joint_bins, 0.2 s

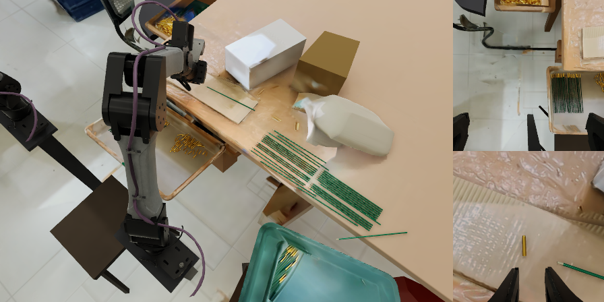R joints 33 122 84 -19 3 4, 443 -26 63, 48 24 -84, 46 -89 1, 19. L joints 13 75 91 -78 7 10, 282 343 317, 48 -1 -88, 1 -100 2, 90. Camera 12 -519 785, 35 29 -89, 64 -77 0

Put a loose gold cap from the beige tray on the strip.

128 125 127 126 128 128 57 128 128 128 128 128 128 255
